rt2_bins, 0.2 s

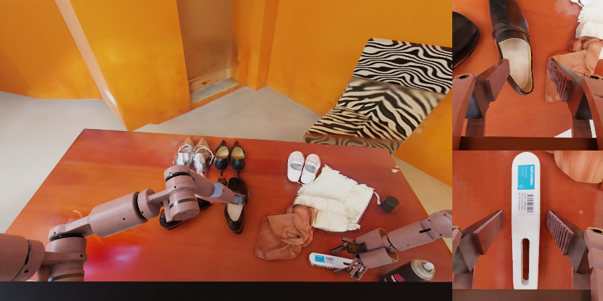R 278 -360 26, 1 42 -91, 98 -17 -6, 58. L 434 -20 141, 29 -39 -87, -25 -91 33, 51. Base. Camera 60 2 803, 68 0 -73, 0 -100 0

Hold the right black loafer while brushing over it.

0 128 127 143 128 128 127 72 128 128 128 128 128 128 90 128 128 128
